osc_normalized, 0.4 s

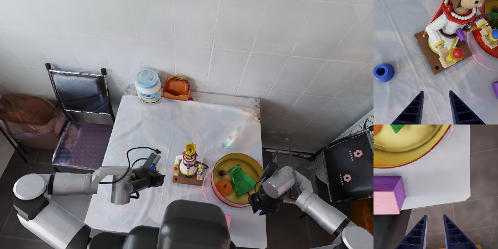R 233 -320 178, -16 3 -99, -16 -99 0, 23. L 342 129 223, 47 -37 -80, -43 -89 16, 35. Camera 28 0 1264, 49 3 -87, 11 -99 2

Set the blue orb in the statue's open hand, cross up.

[0.000, 0.000, 0.000, 0.000, 0.000, 0.000, 0.54, -0.019, 0.146, -0.110, 0.089, -0.098, -0.117, 0.32]
